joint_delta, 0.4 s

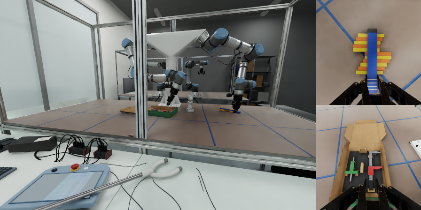R joints 25 -17 59 -114 102 -193, 422 50 94, -7 -39 -92, -98 19 -1, 30. L joints -36 -62 -93 -156 -116 66, 238 699 14, -2 -2 -100, -76 65 0, 31. Camera 1688 256 341, -95 -23 -20, -24 97 0

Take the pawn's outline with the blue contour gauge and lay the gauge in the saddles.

R500500500500500500499 L461531444540475533469
